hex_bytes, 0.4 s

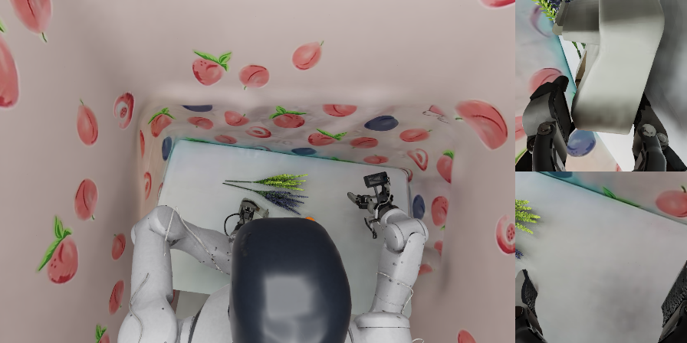R 387 1065 383, -20 59 78, 97 0 25, 121. L -28 1232 358, 17 51 85, -19 86 -47, 55. Camera 1273, 1 92 39, 100 -1 0

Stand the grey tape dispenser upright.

8008008008008008000007F57F97C97FD81480D6A6
